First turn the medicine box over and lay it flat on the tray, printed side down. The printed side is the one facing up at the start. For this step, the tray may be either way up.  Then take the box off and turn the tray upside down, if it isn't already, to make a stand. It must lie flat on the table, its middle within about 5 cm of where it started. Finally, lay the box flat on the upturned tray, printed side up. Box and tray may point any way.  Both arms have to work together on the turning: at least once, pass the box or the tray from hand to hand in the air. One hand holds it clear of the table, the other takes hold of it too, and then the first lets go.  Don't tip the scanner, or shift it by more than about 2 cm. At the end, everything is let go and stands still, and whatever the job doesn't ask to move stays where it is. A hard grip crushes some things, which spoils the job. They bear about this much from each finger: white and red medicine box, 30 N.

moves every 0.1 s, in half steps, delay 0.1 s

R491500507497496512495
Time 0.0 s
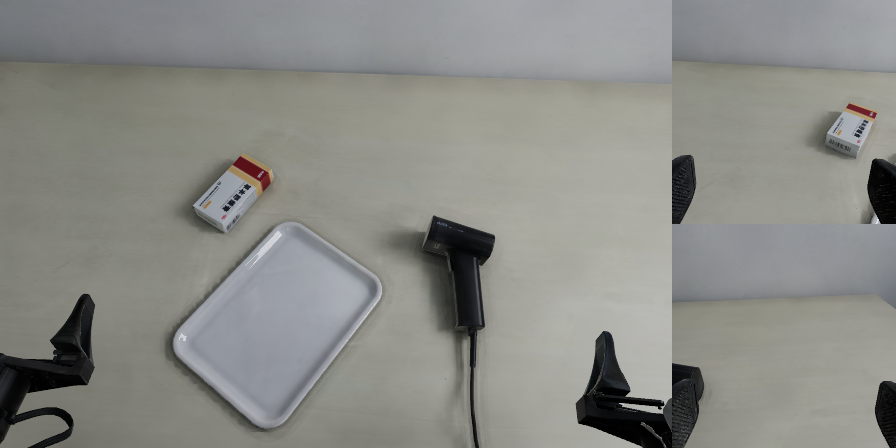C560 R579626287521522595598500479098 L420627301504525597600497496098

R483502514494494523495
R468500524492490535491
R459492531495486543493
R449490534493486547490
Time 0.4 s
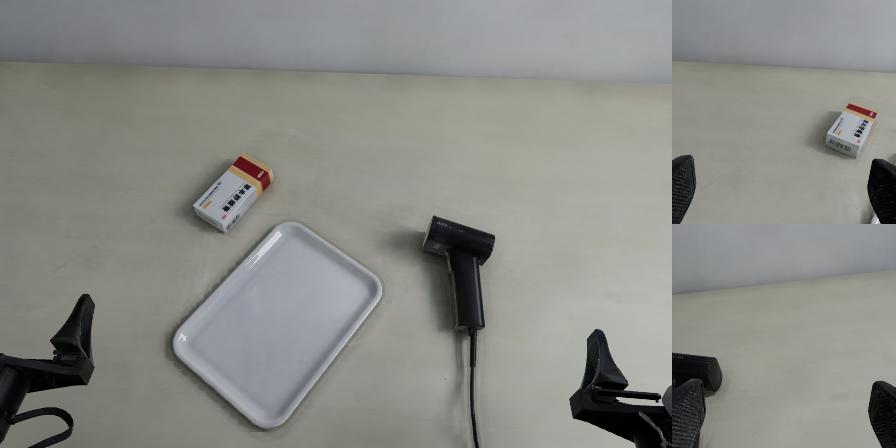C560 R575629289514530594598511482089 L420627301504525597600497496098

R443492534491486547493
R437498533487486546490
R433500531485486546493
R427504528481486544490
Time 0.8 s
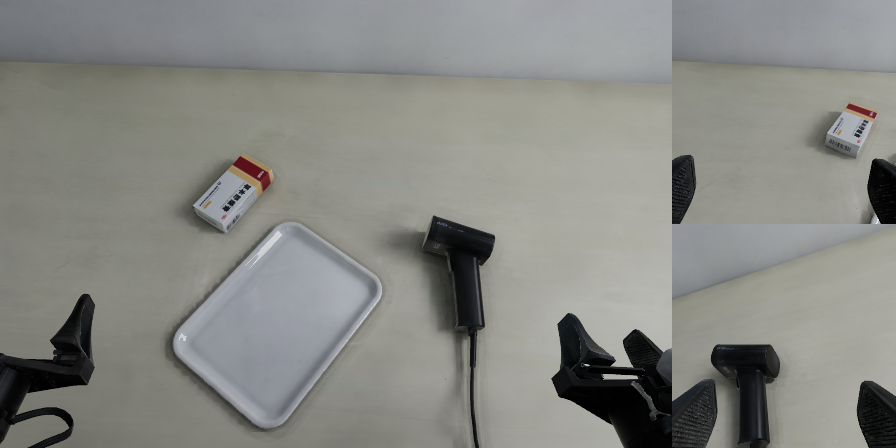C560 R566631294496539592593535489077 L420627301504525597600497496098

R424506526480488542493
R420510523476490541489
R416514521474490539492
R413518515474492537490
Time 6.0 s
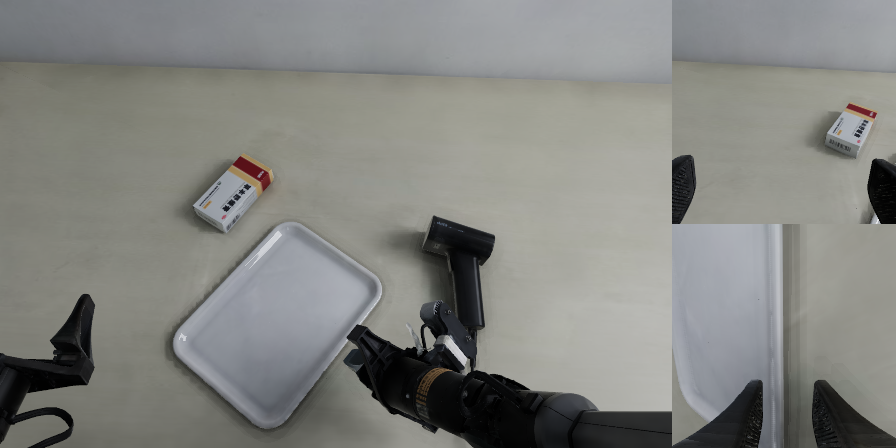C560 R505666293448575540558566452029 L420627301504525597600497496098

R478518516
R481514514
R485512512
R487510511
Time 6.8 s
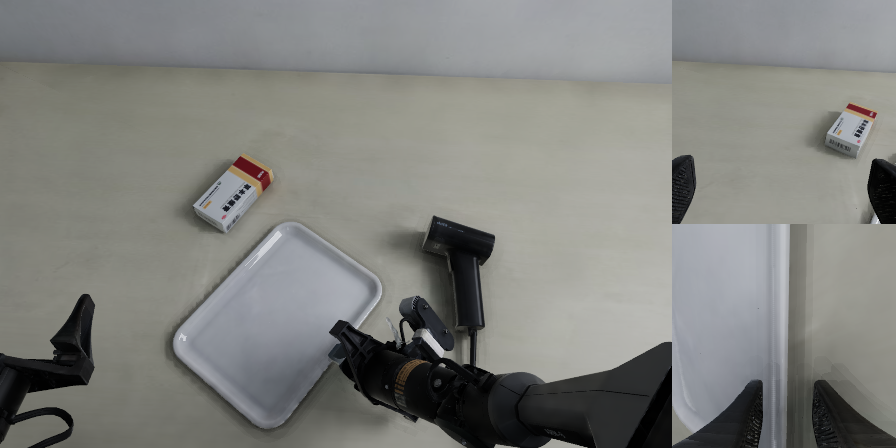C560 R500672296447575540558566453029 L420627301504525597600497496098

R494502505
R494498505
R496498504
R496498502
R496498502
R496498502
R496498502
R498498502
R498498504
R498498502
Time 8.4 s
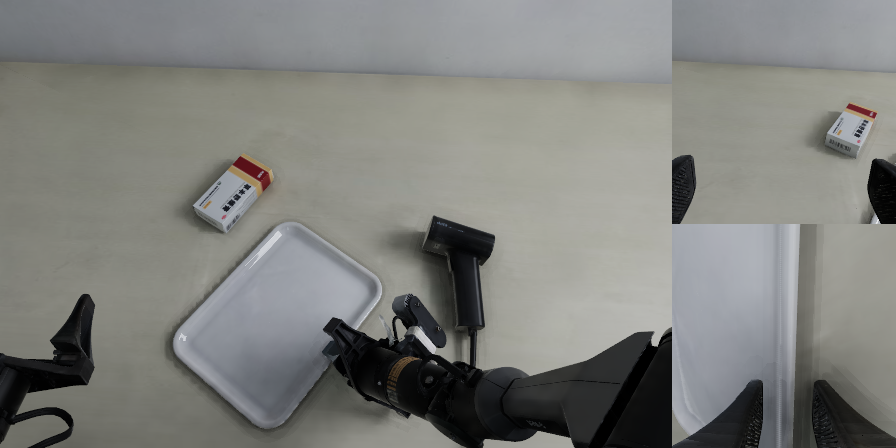C560 R498673298446574541558567454028 L420627301504525597600497496098

R496520504498500496488
R500522500497500494488
R504522498497500494488
R504518498498500496493
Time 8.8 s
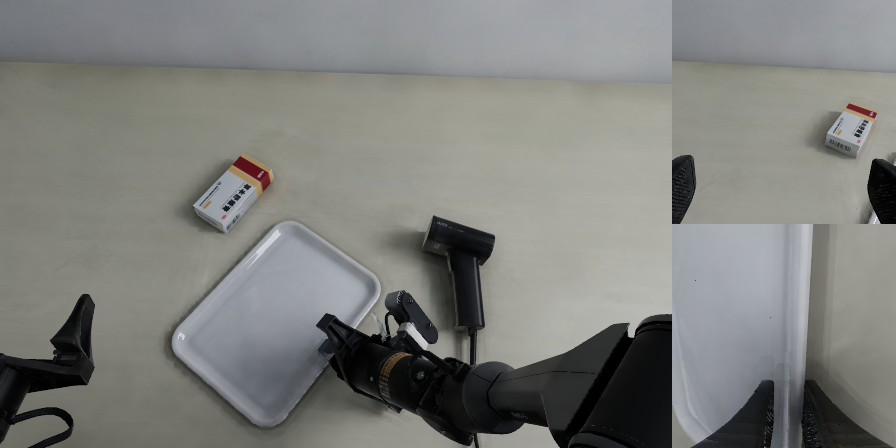C560 R496674300446573541557568454015 L420627301504525597600497496098

R506516495498500496487
R506514495498500496490
R506514495498500496492
R508514495498500496492
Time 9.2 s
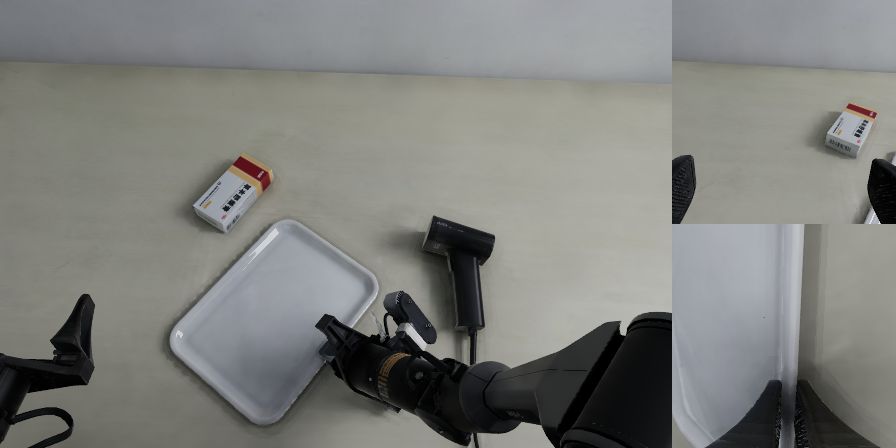C560 R496675300446573541557568455009 L420627301504525597600497496098

R508514495498500496492
R508486495498500498492
R508458495500500502492
R508432497505502506492
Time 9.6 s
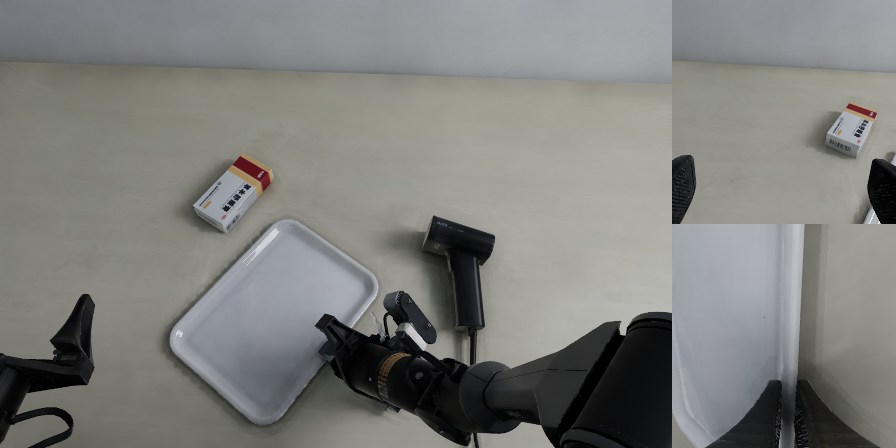C560 R496674300446573541557568454009 L420627301504525597600497496098

R502414500509502511492
R500420502509500513493
R501416506514502517493
R499408508516504520494
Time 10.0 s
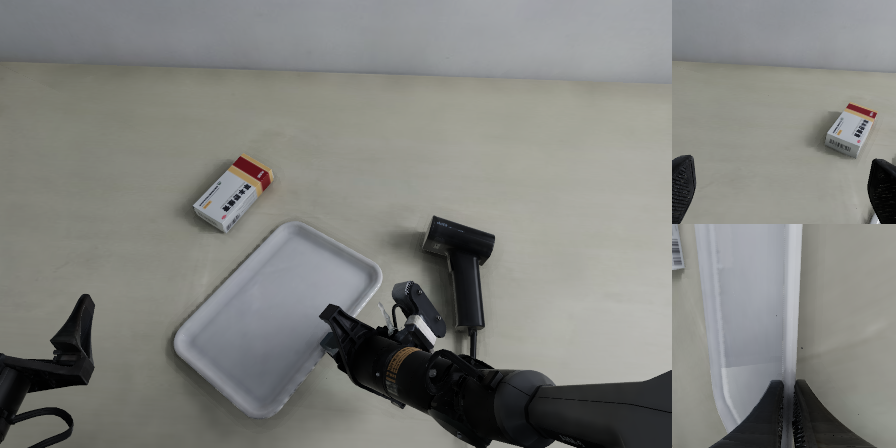C560 R496663299443569544554572456007 L420627301504525597600497496098

R496398515521504526494
R494418515518504522494
R498416514522502522494
R502406516528502521494
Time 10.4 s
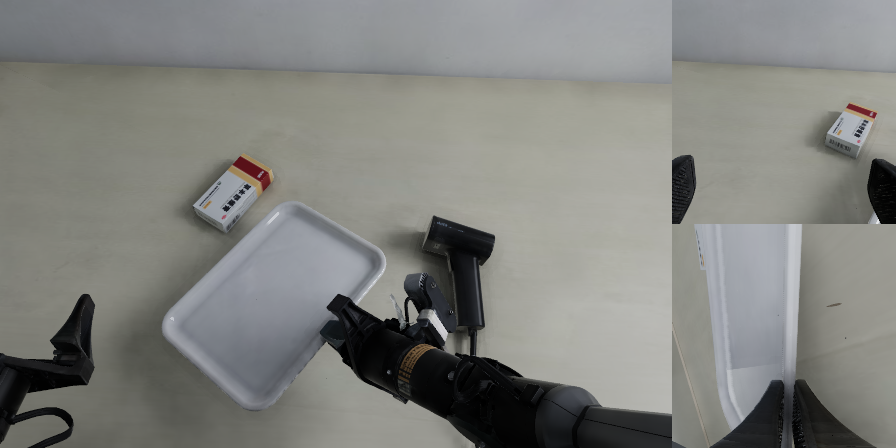C560 R496652300438562549547579461007 L420627301504525597600497496098

R500390518535500524494
R502380518539502526494
R506376515539502528494
R511380513539502526494
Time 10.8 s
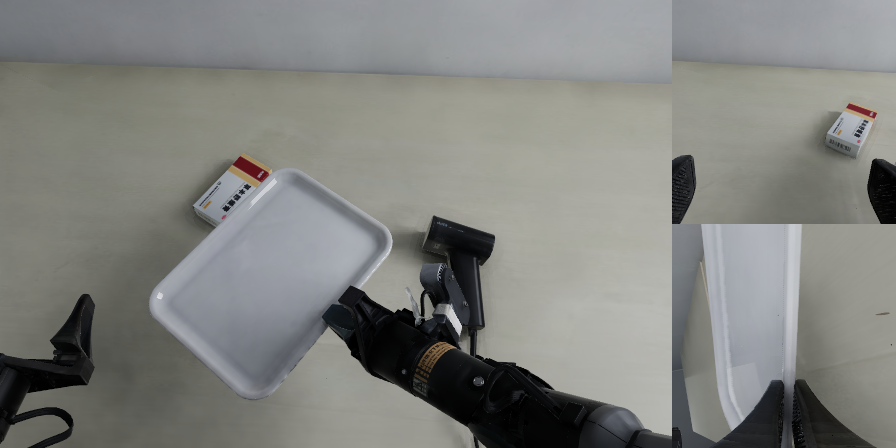C560 R497640301434549557541587472007 L420627301504525597600497496098

R515380510539504526494
R519380508541504526494
R523380506539504526494
R515408506561492489494
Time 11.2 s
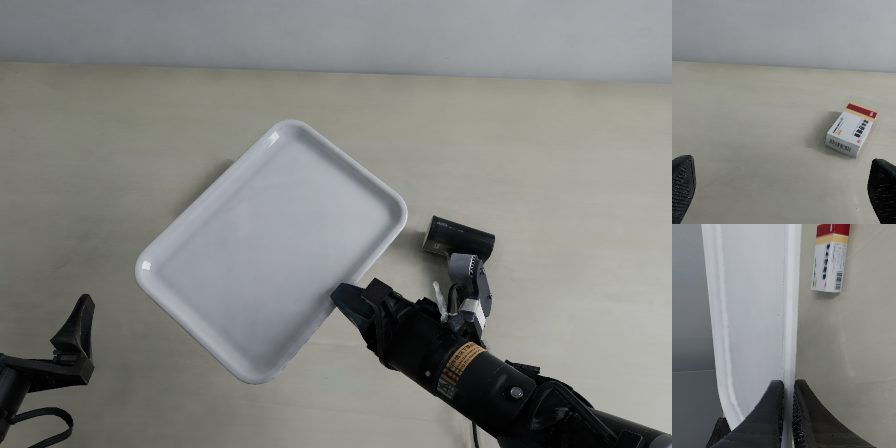C560 R500626302431533564532594486007 L420627301504525597600497496098

R509436505585482453494
R503458506603476425494
R503464506608474418494
R501464506610472416494
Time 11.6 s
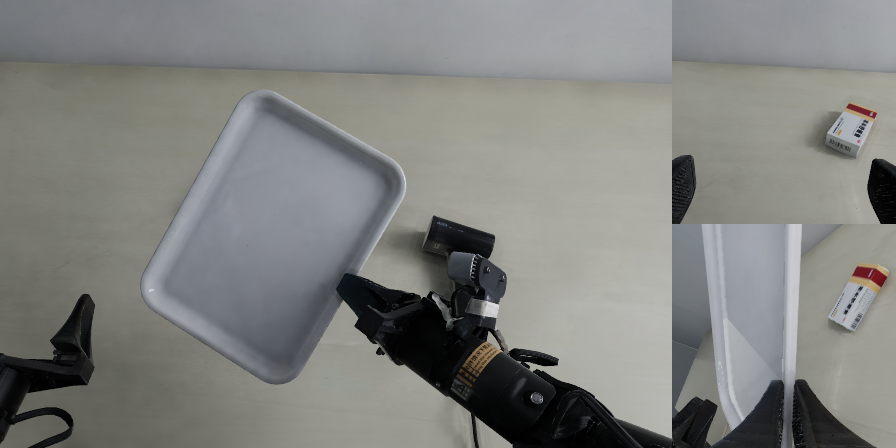C560 R501621302430527566556578527007 L420627301504525597600497496098

R501464506610472416494
R500464504609472414494
R500462504611472414494
R500462504609472414494
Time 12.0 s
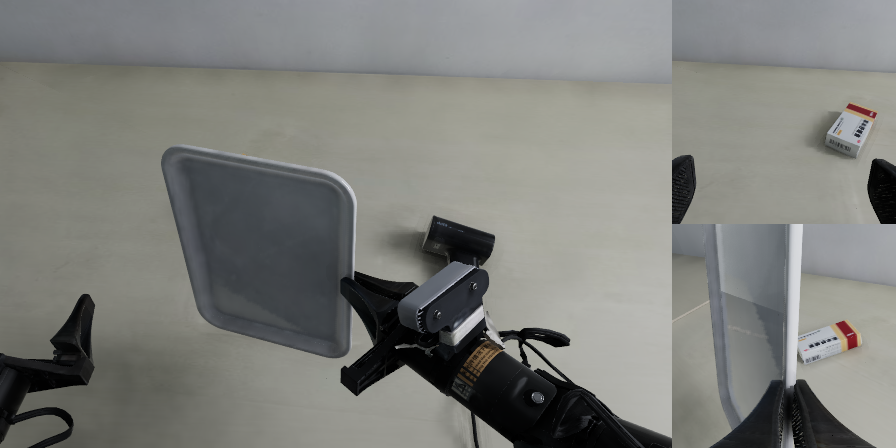C560 R501621302431527567572515568007 L420627301504525597600497496098

R498462504609472414494
R498464504607472414494
R498464504607472414494
R498464504607472414494
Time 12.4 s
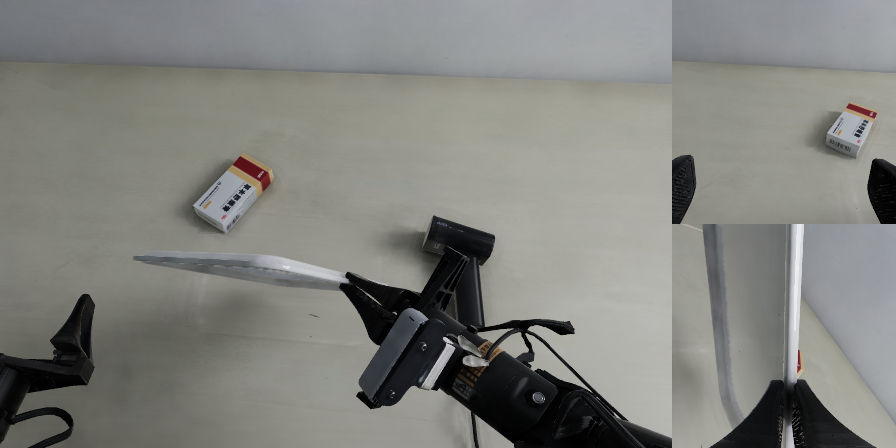C560 R502620303431526568544441568007 L420627301504525597600497496098

R498462504608472416494
R498492504582478439494
R498522504556486464494
R496548502538492480494
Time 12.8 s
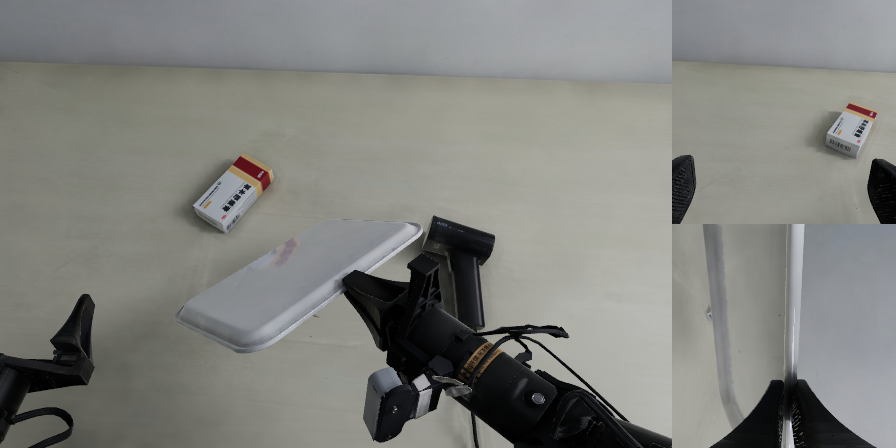C560 R502621303431525568498406533007 L420627301504525597600497496098

R496532502527494491494
R496532502522496496494
R494536505518496496494
R494540505516496496494
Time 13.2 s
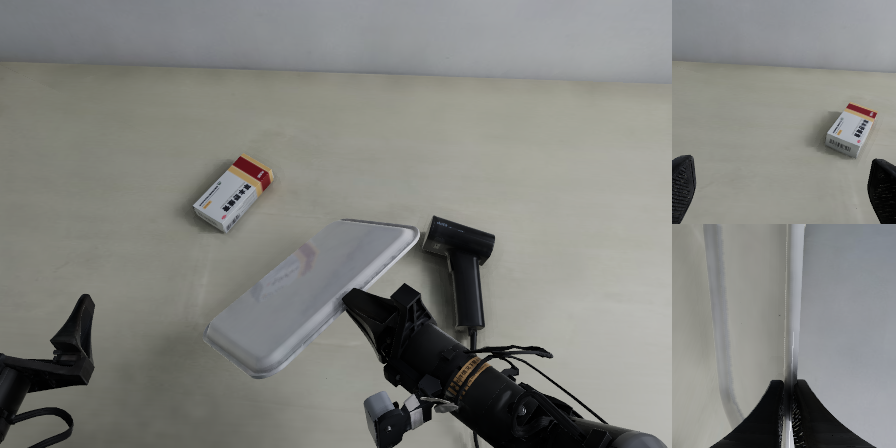C560 R502633302431527568485404523007 L420627301504525597600497496098

R494548505505496493514
R494552505497498490500
R494554503493498491500
R494560503491498489493
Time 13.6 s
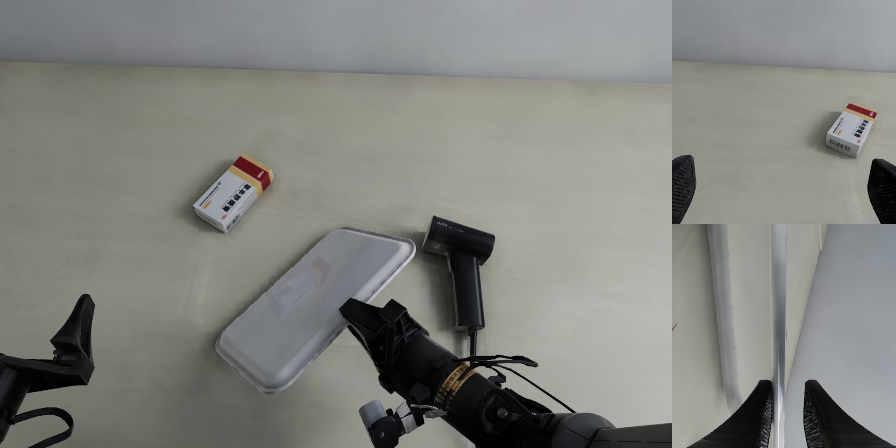C560 R502644303433532567478405523019 L420627301504525597600497496098

R491548507493500493509
R487536509496500496512
R485528512496500496525 L482482516497492508500
R485524514496500496518 L463466532492484517500
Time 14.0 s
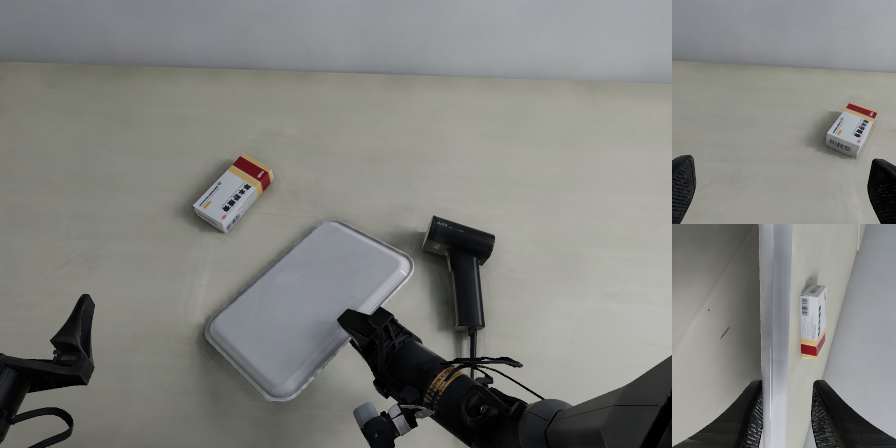C560 R502654303435541564471409529032 L420628301504526596600497497098

R485520512496500498525 L472452557492490521500
R489520509498500498517 L490444574494502523500
R491518509498500500508 L507446584494510523500
R493508507 L511458561498508516500
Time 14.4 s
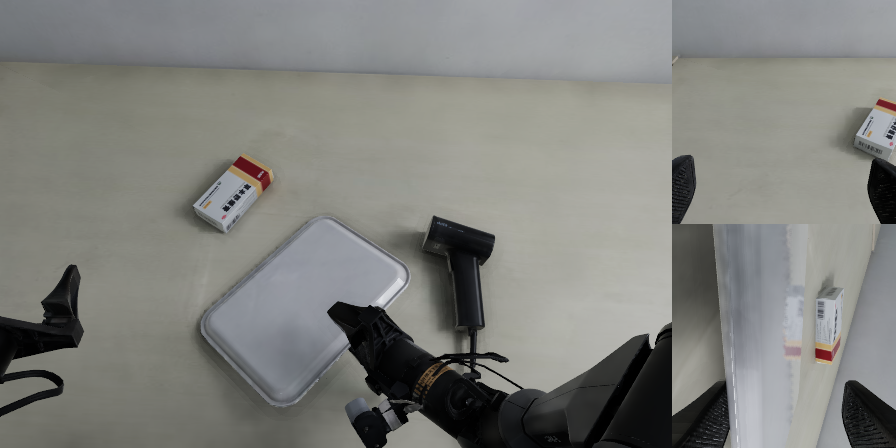C560 R500659304437545563468411531061 L416623310497534594600507501098

R491504509498500500515 L519474562495512513495
R487502509498500500515 L526490570493514513495
R487508509496500496507 L533494585491518513500
R491508507 L527490567495514511500
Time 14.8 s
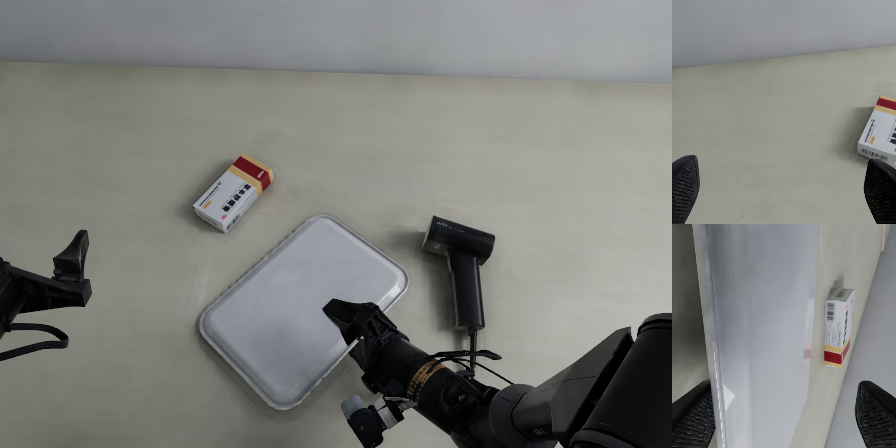C560 R499661305438547562466412533076 L418621320500540592599515493094

R493510509493500495510 L527498565497516508500
R491512509491500493510 L530510569495516507500
R491512509489500491505 L533518581493518507500
R491506507493500495500 L527510563496516502500
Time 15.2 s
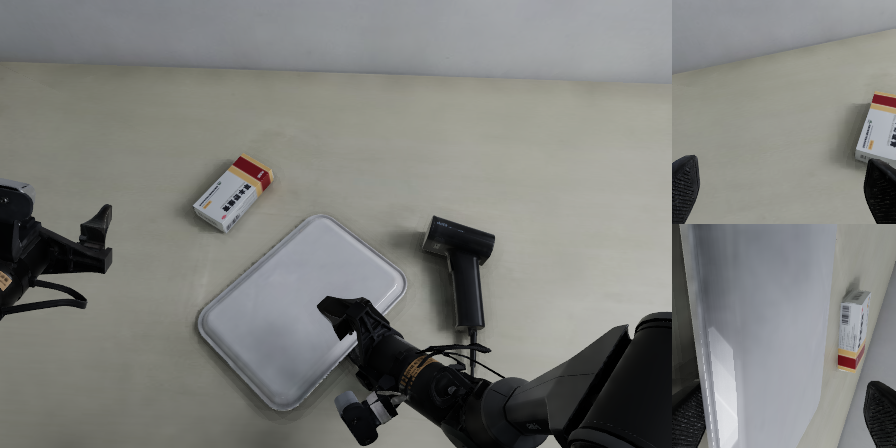C560 R498664306440553560462415537086 L422624331505545589597520485094

R493502507494500497500 L532518557496518500500
R493498507496500496500 L538532556492520499500
R493500507494500497500 L545540562490520497500
R495500507496500496500 L535528549494516497500
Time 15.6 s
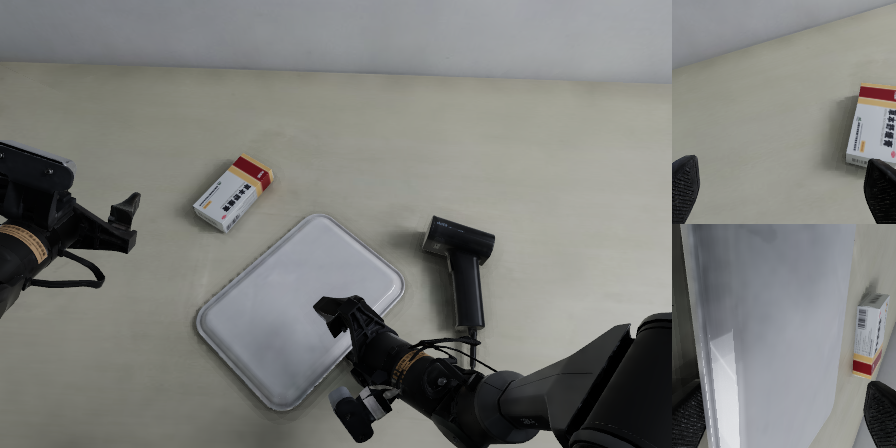C560 R497666306442557558459418540086 L427630340512552585594522473094

R504500498496500496500 L538534538491516495500
R515500488493500495500 L546546531487520493500
R520500482493500495500 L554556530483524492500
R531490473493500495500 L557564522479526490495
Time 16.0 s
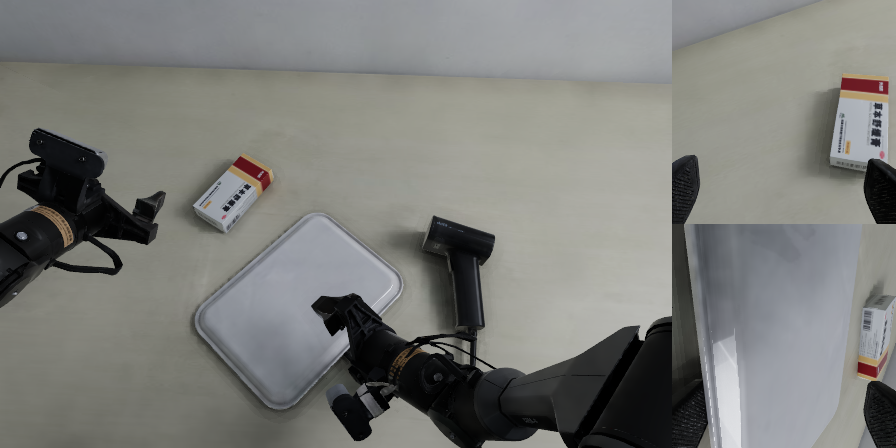C560 R498666306443560557457420542086 L432639346521558579591517463094

R539478466494500497500 L558566514477526488495
R539474466496500496500 L551560507479522490500
R533462470 L543548503483518492500
R526454477 L534536500487514493500
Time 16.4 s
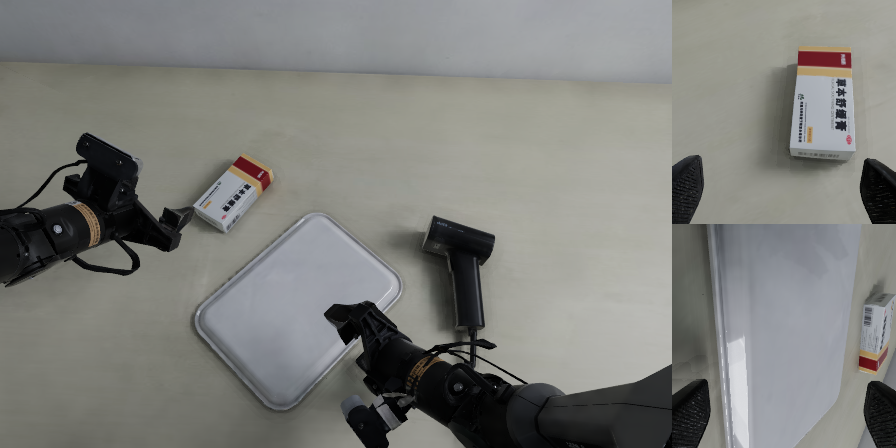C560 R502662302444561555456421543086 L439650347533567567586508450090

R520452482 L528526501489512495500
R518460484 L524520501491510495500
R515480488 L518510502496506496500
R511484493 L514506502498504496500
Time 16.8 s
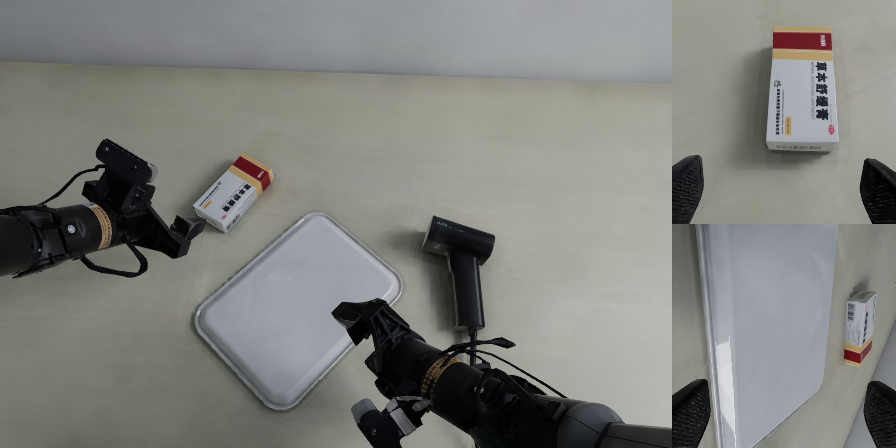C560 R504654299444562555456421543086 L443655347538570560583503445090

R510482497 L512504503
R506478497 L514504502498504496500
R504476500 L512504503
R502476502 L512504503
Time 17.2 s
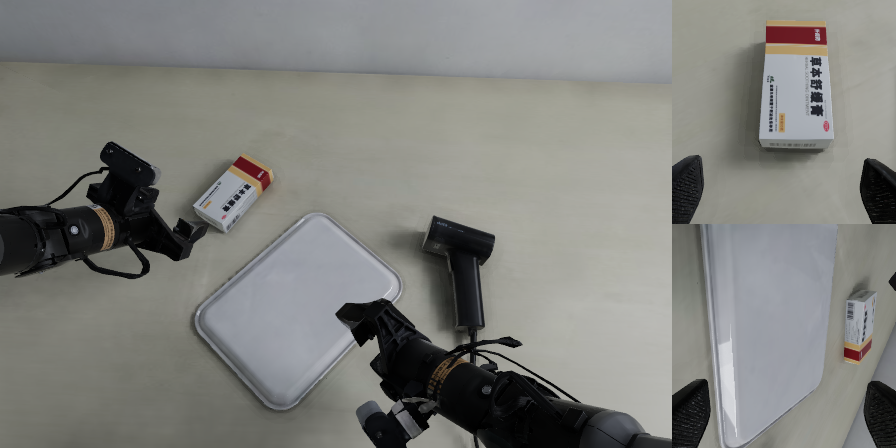C560 R505652298444563554454422543086 L443657346539571559583502444090

R502478502 L513502505498502496500
R500478502 L513502505
R500482502 L513500505
R502486502 L510500503
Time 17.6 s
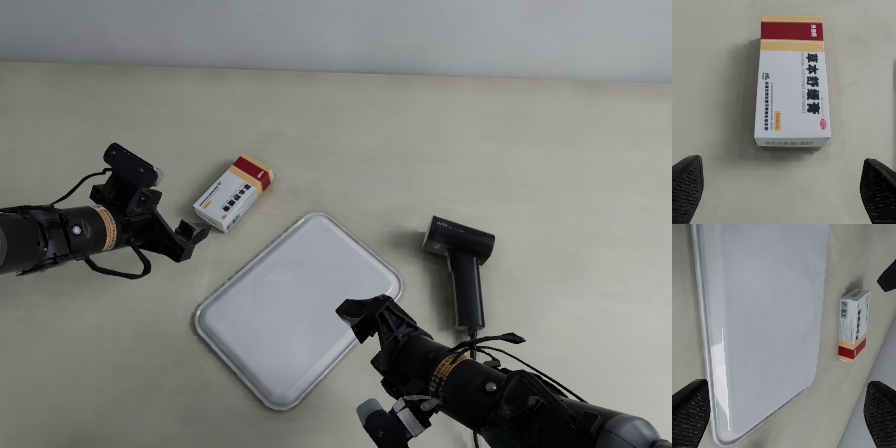C560 R505649298444563554454422543086 L444658346539572557582501443090

R502492502 L509498505
R502494502 L509496505
R500494502 L509496505
R500494502 L509496505
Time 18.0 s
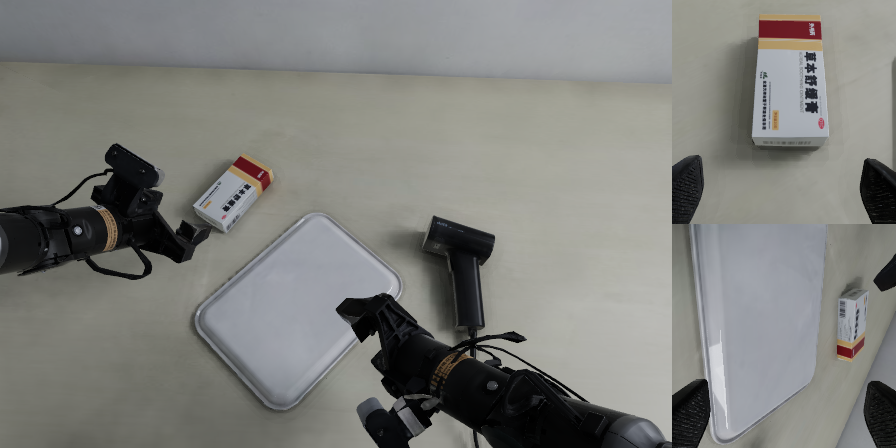C560 R505648298445563554454422544086 L444658346540572557582500443090

R500494502 L509496505
R500494504 L509496505
R500494504 L509496505
R500494502 L509496505
R500496500 L509496505
R502496500 L509496505
R502496502 L507496505
R502496502 L504498504
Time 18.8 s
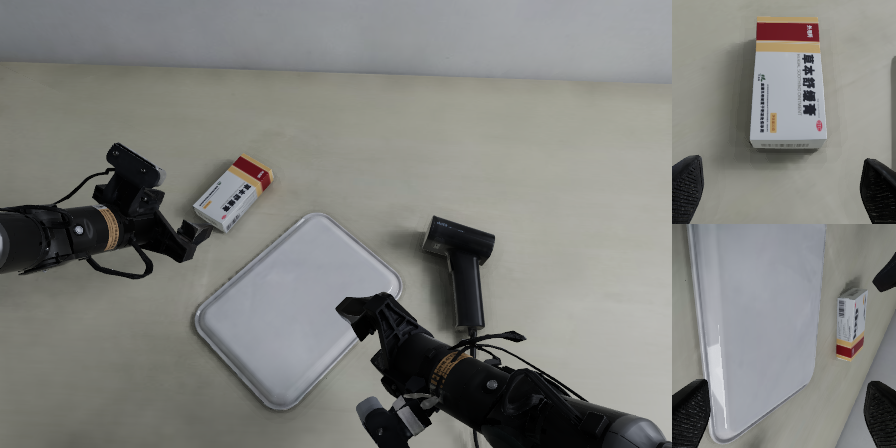C560 R505648298445563554455422544086 L445658346540572557582500442090

hold
hold
hold
hold
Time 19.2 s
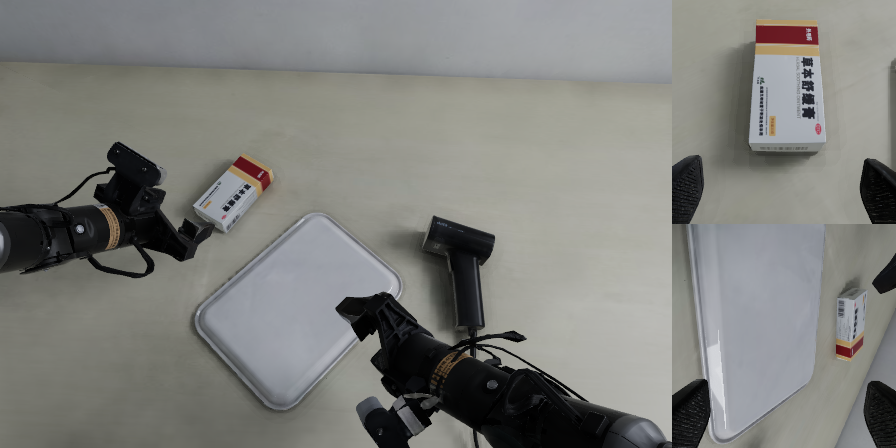C560 R505648298445563554455422544086 L445658346540571557582500442090

hold
hold
hold
hold
